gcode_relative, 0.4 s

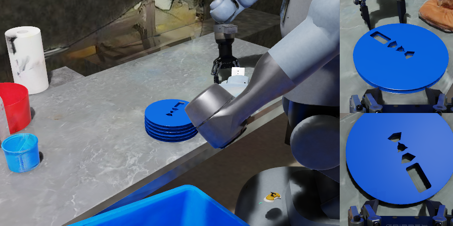R 225 -470 11, -11 30 -95, 94 34 0, 71. L 196 -301 10, -2 -77 -64, -100 2 1, 72. Camera 251 1018 742, 11 -86 -50, -99 -13 0

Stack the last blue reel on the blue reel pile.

T1 G91 G1 X-1.5 Y0.5 Z44.1 A0.0 B0.0 C0.0 S70.0
T2 G91 G1 X-0.9 Y0.7 Z44.1 A0.0 B0.0 C0.1 S70.3
